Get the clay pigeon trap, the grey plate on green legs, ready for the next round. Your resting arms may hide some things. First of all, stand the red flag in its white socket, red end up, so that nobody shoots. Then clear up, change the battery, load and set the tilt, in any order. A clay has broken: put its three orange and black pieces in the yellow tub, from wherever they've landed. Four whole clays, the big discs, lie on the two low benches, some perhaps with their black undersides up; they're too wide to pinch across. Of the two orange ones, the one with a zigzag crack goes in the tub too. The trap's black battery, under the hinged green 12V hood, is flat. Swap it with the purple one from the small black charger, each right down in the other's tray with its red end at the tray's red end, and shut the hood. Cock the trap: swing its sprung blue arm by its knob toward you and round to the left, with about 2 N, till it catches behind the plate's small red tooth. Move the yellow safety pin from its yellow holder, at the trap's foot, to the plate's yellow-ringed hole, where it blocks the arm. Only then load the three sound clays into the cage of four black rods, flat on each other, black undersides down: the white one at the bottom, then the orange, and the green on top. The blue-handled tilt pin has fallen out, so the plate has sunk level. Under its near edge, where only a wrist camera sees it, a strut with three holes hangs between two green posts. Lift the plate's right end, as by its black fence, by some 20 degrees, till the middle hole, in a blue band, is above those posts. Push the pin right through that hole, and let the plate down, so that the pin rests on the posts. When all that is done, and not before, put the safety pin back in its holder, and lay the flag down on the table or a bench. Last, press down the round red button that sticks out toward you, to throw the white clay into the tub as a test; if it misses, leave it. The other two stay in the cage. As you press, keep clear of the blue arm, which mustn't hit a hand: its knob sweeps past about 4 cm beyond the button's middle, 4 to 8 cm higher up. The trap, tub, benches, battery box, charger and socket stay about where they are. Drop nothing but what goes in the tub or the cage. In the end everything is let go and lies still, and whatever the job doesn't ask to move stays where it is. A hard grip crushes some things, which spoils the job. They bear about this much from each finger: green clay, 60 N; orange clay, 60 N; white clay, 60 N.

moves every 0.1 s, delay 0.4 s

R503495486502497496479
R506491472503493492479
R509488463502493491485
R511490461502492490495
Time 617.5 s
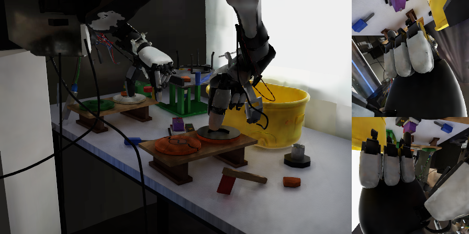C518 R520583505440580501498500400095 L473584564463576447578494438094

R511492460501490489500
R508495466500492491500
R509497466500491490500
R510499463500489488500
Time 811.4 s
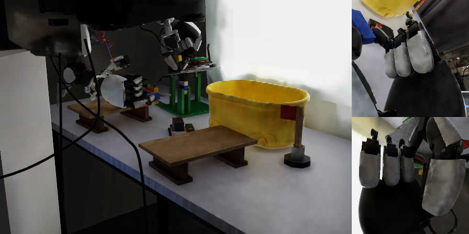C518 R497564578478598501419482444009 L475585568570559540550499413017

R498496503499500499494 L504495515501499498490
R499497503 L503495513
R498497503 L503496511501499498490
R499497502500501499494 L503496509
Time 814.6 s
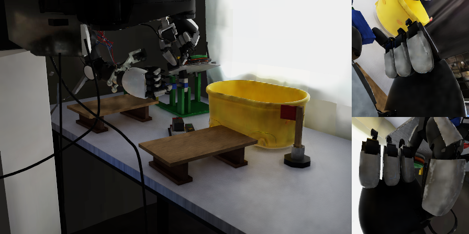C518 R496561579481598495418482446009 L488582588571556544553499415016

hold
hold
hold
L502500502
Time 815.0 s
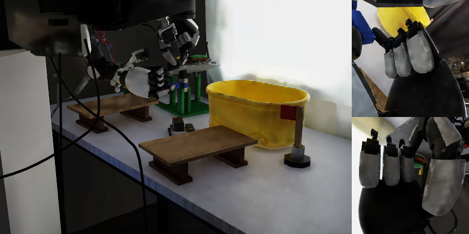C518 R496561579481598495418482446009 L490582589571556544553500415016

L504500503
R501501499501500500494 L503501502
R501503498503500501494 L502501501
R503505497504501502494 L500502501
R503507497503500502494 L500503500
R503508496503500502494 L500504500
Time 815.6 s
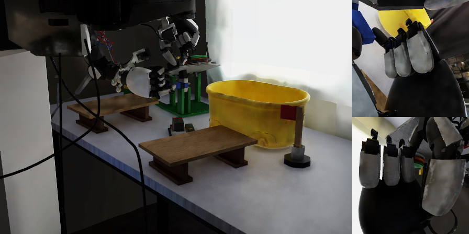C518 R496561579481598495418482446009 L491582590571555544553500415016

R503508496503500502494 L500504500
R503507497 L499502501
R503505498 L500502501
R502504498 L500502501
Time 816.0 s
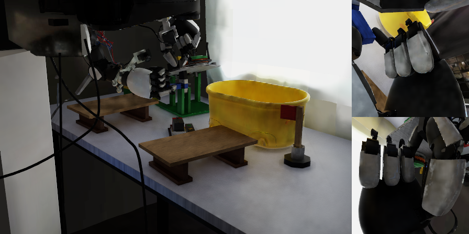C518 R496562579479598501418483446009 L491583590571555544553500415016

R501504498 L499502501
R501504499 L500502501
R501504499
R501503499
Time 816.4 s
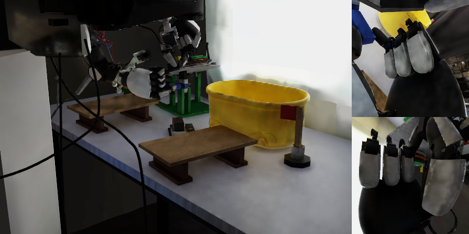C518 R496562579478598503418483445009 L491583590571555544553499415016

R501503499
R501503499
R501503499
R501503499
R501502499
R501502499
R500502499
R500502499
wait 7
L498501499
L497501499
L497500498
L497501498
L497499498
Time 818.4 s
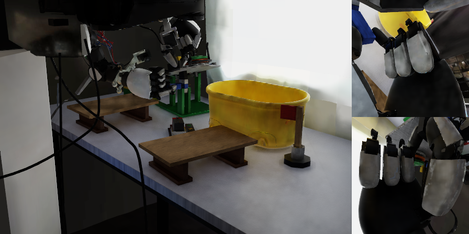C518 R497563579478598503419483444009 L491583590572554544552499415016

R499496501 L498497498
R499496501 L498497498
R500496501 L498497498
R500496501 L498497498
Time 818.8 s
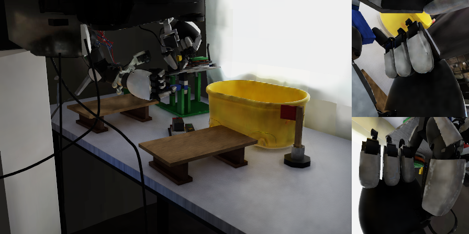C518 R497564578478597502419483444008 L491584590571555545554500416016

R500497501 L498498498
L498498499
L499498499
hold
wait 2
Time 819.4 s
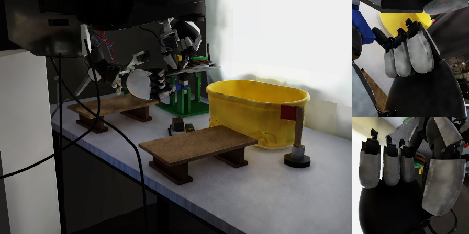C518 R497564578478597502419483444008 L491584590571555544553500415016

hold
R501500500500500500533 L501499500500500499529
R501500500500500500533 L501499500500500500529
R500500500500500500525 L500499500500500500523
R500499500500499500516 L501499500500500500514
R500485500500499500510 L491499492500500500509
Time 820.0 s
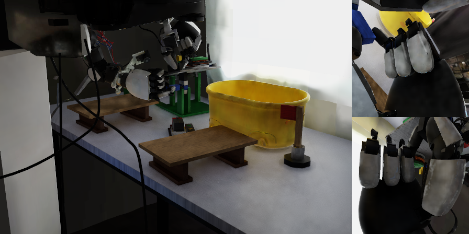C518 R497564578477597502419482445010 L490584590571555544553500415017

R500470500501500500508 L480498486500500500507
R500469501501500500506 L479499485499501500505
R511477490507503498505 L478491493497498501505
R519488478512506498505 L475482501496496502500
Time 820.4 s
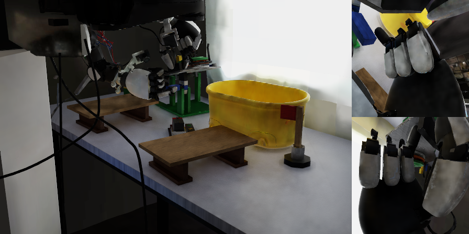C518 R496563578477597502419482444028 L490583590571554545553500415034

R521496473509506498505 L479481504497496502500
R524503471508506498505 L485476512497495502500
R523508472510506498505 L488472518496493502500
R522512468510506498505 L488466523496491502500
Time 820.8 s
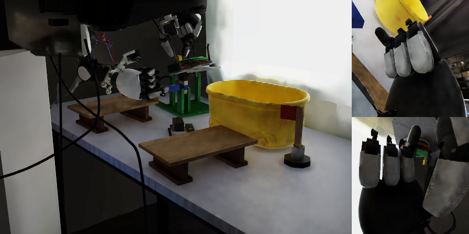C518 R497553578478597510418487445030 L482582586570556544554499416036

R516510475505504499505 L492476516498494501500
R517510474506504498505 L500476516498493501500
R519511472510506498505 L505476518495491503500
R519514467510505498500 L507472521495490503500
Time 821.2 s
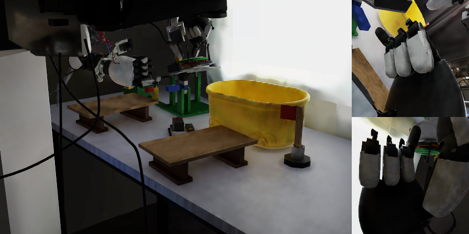C518 R505555568481594528412497452031 L475572591564562546562495422036

R523516462509507498500 L513475519497489503500
R524515462510507498500 L518483514497489503500
R524514461510507498500 L521488510495489504500
R523514459510507498500 L517493507494490504500
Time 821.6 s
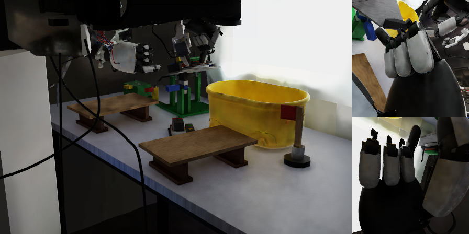C518 R510557561485591539410504457031 L475566596557567547569492428036

R523512459510507499500 L513496506494491504500
R523512458509507499500 L511499505494491505500
R518508469505506499500 L507499504496494504500
R517507469504505499500 L504500505495494503500
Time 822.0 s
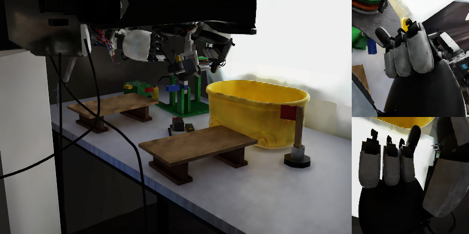C518 R519563548491582557406512468031 L483560602545574550580491441036

R518506468507506500500 L502502508494492504500
R520507463509506499500 L503502510493491504500
R517507468504506499500 L503501507495494503500
R516505467503505500500 L502500508496494503500
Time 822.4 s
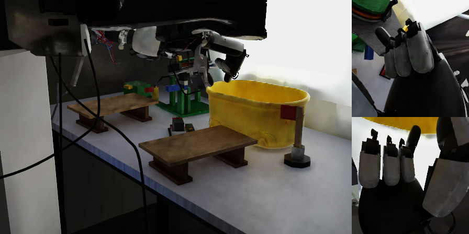C518 R526566537497576565404516477031 L485560603537579548586491449036

R515504467507505501500 L501500511494492503500
R518503462508506500500 L502499514493491503500
R516506466502506500500 L502499511496494502500
R515505467503506500500 L501496511496493502500
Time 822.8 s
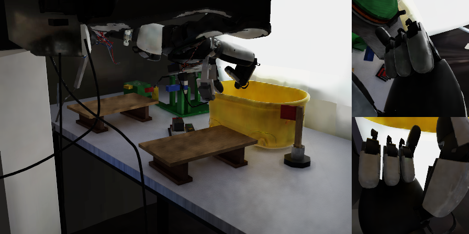C518 R531568527501569573403517485031 L486561606528585544591491459036

R514505466507506501500 L500495511494491502500
R514508460506506501500 L500492514494490501500
R513507467501505500500 L500494510496493501500
R515508470502504500500 L501491509496493500500
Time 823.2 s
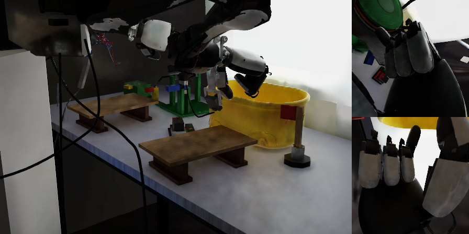C518 R537569516506561579402517494031 L486560610521590539595491469036

R517509471506505501500 L503488509494491499500
R519515465504506501500 L504485511494489499500
R524519465504506501500 L505485512494489499500
R525522469506504501500 L507486511493489499500
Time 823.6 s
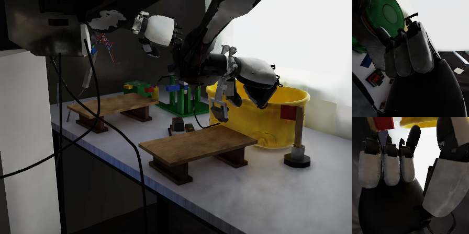C518 R541571506510552585401515502031 L486559614515593533598491481036

R524525471505503502500 L508487511493489499500
R519532477505502502500 L508491513493489499500
R513538483506501503500 L507494515494489500500
R509542486507501503500 L507496517494489500500
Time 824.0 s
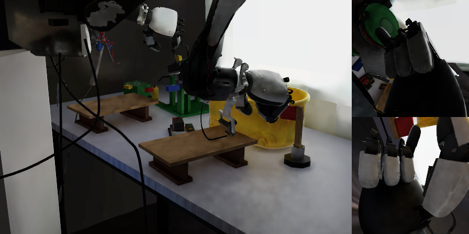C518 R549576495515540591401510512031 L487553619512596527599488498036

R504531490504500502500 L506497511497493500500
R500517495 L506499514495491500500
R498506500 L507501520492486501500
L509503525491483501500
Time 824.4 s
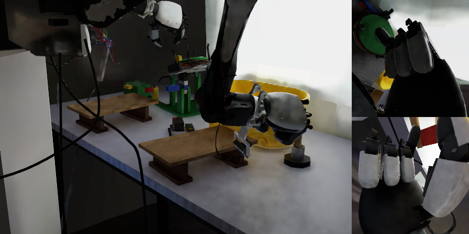C518 R556585488516531594401506515031 L489550623510598519598488513036

L511505525491483502500
L512506522491484502500
L513507520491484502500
L513508518491483502500
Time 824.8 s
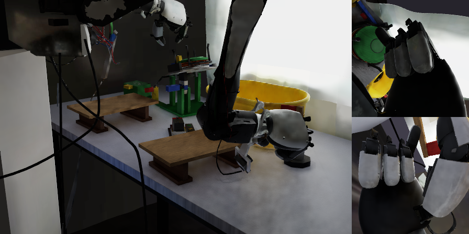C518 R556592487515529594401504515031 L490551630508599510595490530036

L513508516491483502500
L513509514492483503500
L513511513492483503500
L512517508493486502500
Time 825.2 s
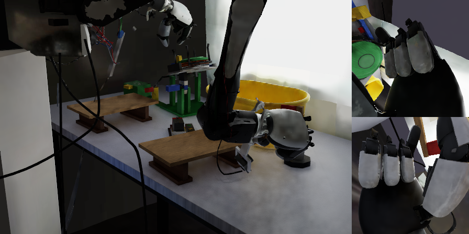C518 R556592487515529594401504515031 L493554640504600497584498555036

L511520503495490501500
L507519500497494502500
L505515498499497501500
L504512497
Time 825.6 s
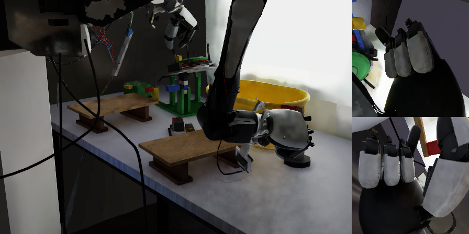C518 R556592487515529594401504515031 L496558646505599487569506572036

L502510498
L502509498
L502508498
L501508498
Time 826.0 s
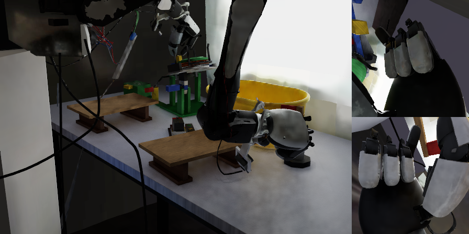C518 R556592487515529594401504515031 L498564646505599484564510576036

L502508498
L501506498
L502503498
L502501499
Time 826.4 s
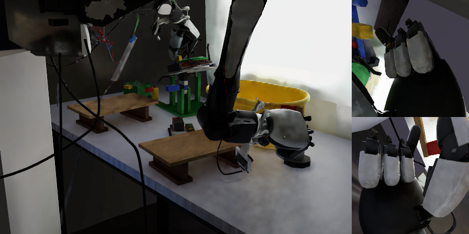C518 R556592487515529594401504515031 L498568645505599484564509576036

L502501499
L501501499
L501500499
hold
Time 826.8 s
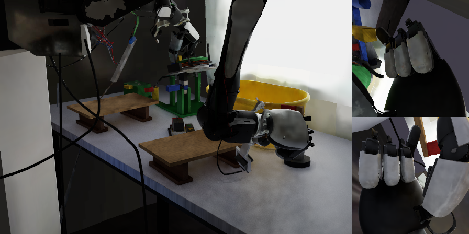C518 R556592487515529594401504515031 L498569645504599484564509576036

hold
L501500499500500500462
L500500500500500500462
L500500500500500500474
L500500500500500500486
L500500500500500500486
L500500500500500500486
hold
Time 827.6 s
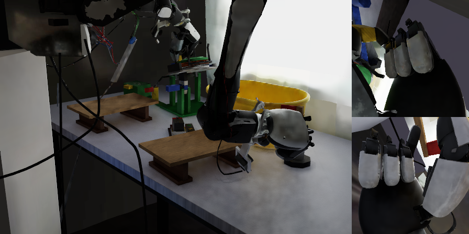C518 R556592487515529594401504515031 L498569645504599484564509576017

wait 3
L497483505
L494465511
L490461512502503497490
L485467511504507494490
L480482506507511494490
L480492501509513492490
L481500497510515493490
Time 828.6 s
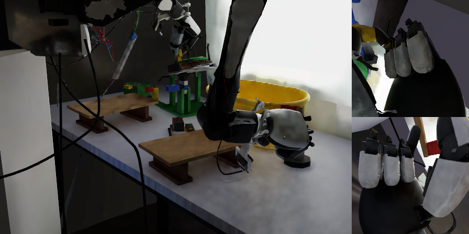C518 R556592487515529594401504515031 L498561647503599486567508574017

L480503495510515495490
L481503495510516496490
L482503496510517497490
L482503497509517498490
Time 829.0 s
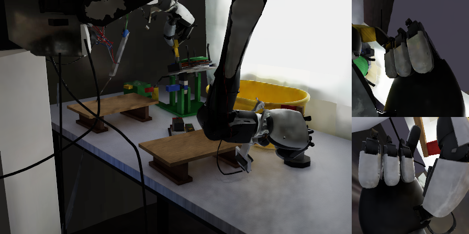C518 R556592487515529594401504515031 L494555647510599495578496562017

L483503497509516499490
L484502498508516499490
L485502498508517500490
L484502502510519503490
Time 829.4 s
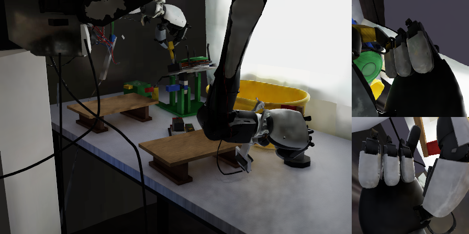C518 R556592487515529594401504515031 L489556644514599506590484541017

L484502503509518504490
L486503503508518504490
L487503504507518504490
L490506505506518505490
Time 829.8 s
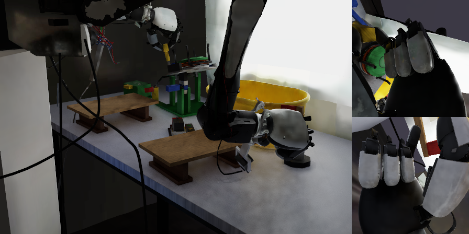C518 R556592487515529594401504515031 L485558642518598512597480517017

L492509505506518505490
L494512504505519505490
L496515501503520505490
L496514499502520505490
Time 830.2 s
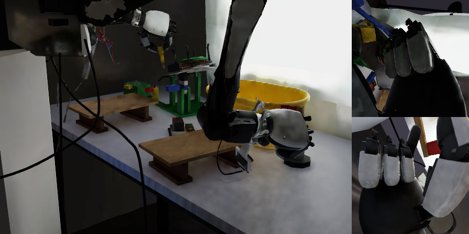C518 R556592487515529594401504515031 L480560642516597517598485491017

L495513496501520504490
L497514491500519504490
L499514489500517503490
L501512490500513502490
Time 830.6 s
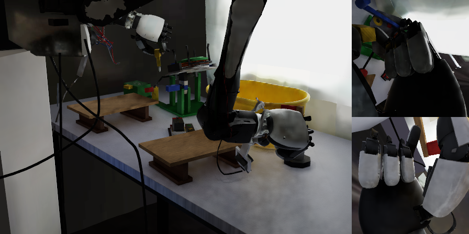C518 R556592487515529594401504515032 L478563643515597519594493466017

L500510491499510502490
L499508492500508501490
L498506493500506501490
L498506494499506501490
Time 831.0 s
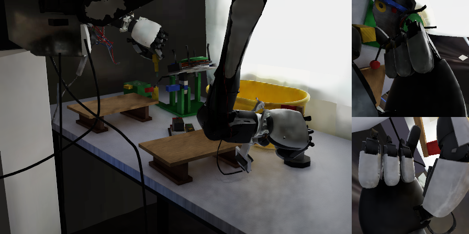C518 R556592487515529594401504515032 L477568640514598517583497445017

L499505495499506501490
L498506495500506501490
L499505495500505501490
L499503497
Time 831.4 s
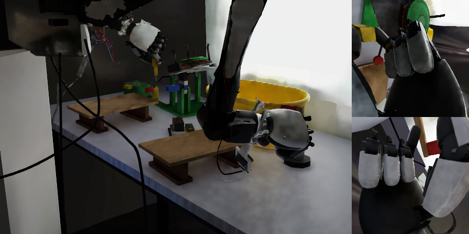C518 R556592487515529594401504515032 L476571636514598515576498436017

hold
hold
hold
L500506500
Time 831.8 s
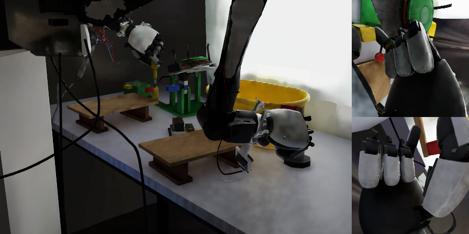C518 R556592487515529594401504515032 L476573635514598514572499431017

L500512500
L500515499
L501511498
L501508499
L500507500
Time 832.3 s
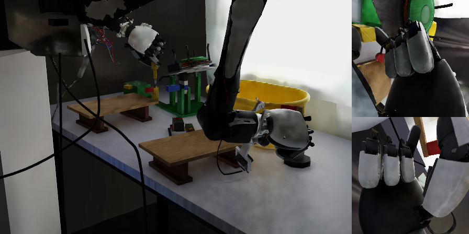C518 R556592487515529594401504515032 L476573635514598514572499431017

L500509500
L501510499
L501511498499501501490
L501508499
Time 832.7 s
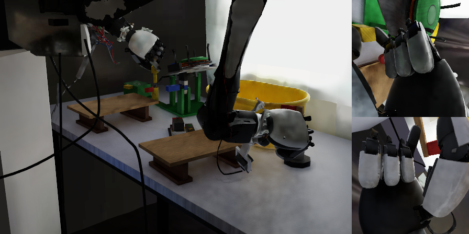C518 R556592487515529594401504515032 L476577635514598514572499431017

L501504499
L501502499
hold
hold
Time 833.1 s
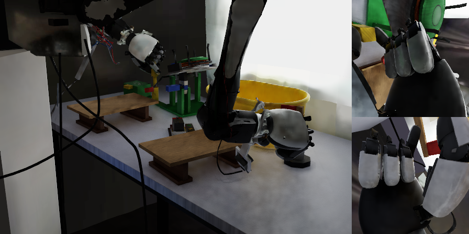C518 R556592487515529594401504515032 L476580635513598513572500431017

hold
R500500500500500500508 L500500499500500500529
R500500500500500500508 L500500499500500500529
R512496502503506500507 L500500500500500500522
R524493503506512500506 L500500501500500500513
R530490506507513499505 L498485498500500500509
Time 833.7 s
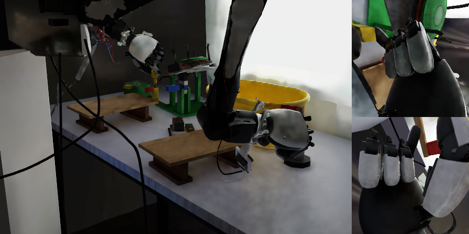C518 R556592487515529594401504515032 L476581635513598513572500430018

R529490508507512499505 L496471496500500500506
R519494507505508500505 L496471499501500499505
R512499512503504500505 L489476493503500498505
R509503517502502501505 L482483481503501499500
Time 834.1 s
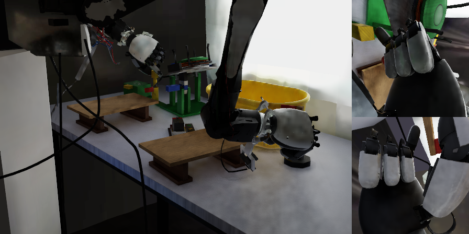C518 R563589487527524593404504527035 L476581634513598512572499430035

R507504516502501501505 L481489476
R505504516501500501505 L481497476500501500500
R505504516500500500505 L482505476502501499500
R505503517 L480510473
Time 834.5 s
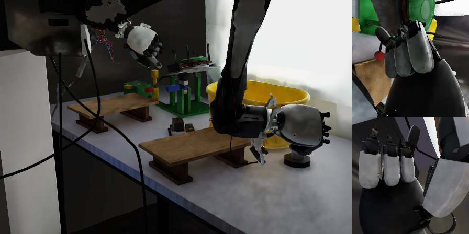C518 R570588490535520592406504535035 L473572630516598514570499429036

R503503512 L486508479499500501500
R500503506 L488506484500500500500
R499502502 L490504488
L489506487
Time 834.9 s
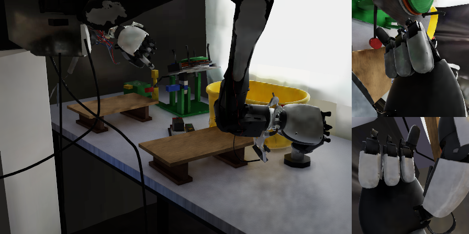C518 R572589495535520592406504535035 L468572622518597516569499428036

L491506487500501500500
L493504490
L494503492
L495502494
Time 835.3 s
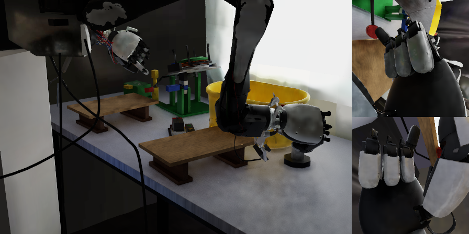C518 R572589497535520592406503535035 L464575616518597517568500427036

L496502494
L496502494500500499500
L496502495
L497501497
